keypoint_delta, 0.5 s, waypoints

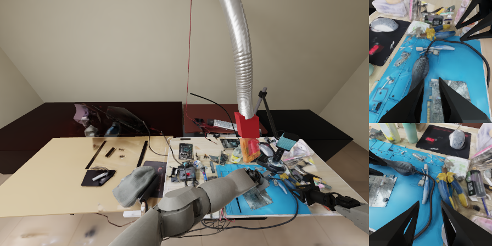R 648 746 323, -22 72 66, 95 -1 33, 46. L 489 753 370, 72 66 21, 28 0 -96, 30. Base. Camera 812, 1 63 78, 100 -1 0

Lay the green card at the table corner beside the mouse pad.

R500500500496500498504500501 L495513505498502498495502506 B500500500
